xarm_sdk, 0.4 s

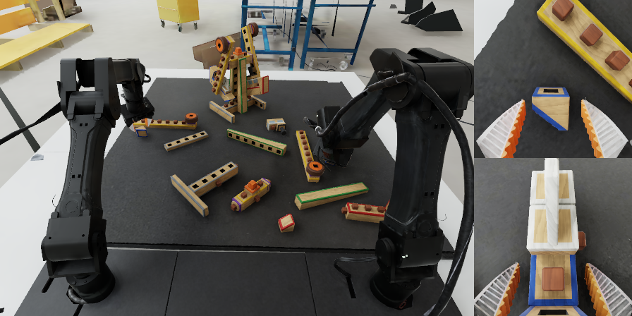R 437 -306 22, 59 -38 -71, -55 -84 0, 56. L 567 367 49, 27 17 -95, 62 -78 3, 46. Camera -218 11 557, 77 0 -64, 1 -100 1
right.set_servo_cartesian([436.7, -306.5, 22.3, -179.7, -44.8, -33.5])
right.set_gripper_position(528)
left.set_servo_cartesian([566.6, 367.3, 48.7, 177.9, -18.5, 39.1])
left.set_gripper_position(437)

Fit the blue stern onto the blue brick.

right.set_servo_cartesian([436.7, -306.2, 22.3, -179.6, -44.8, -33.5])
right.set_gripper_position(526)
left.set_servo_cartesian([562.1, 366.8, 18.4, 179.6, -16.1, 38.1])
left.set_gripper_position(430)
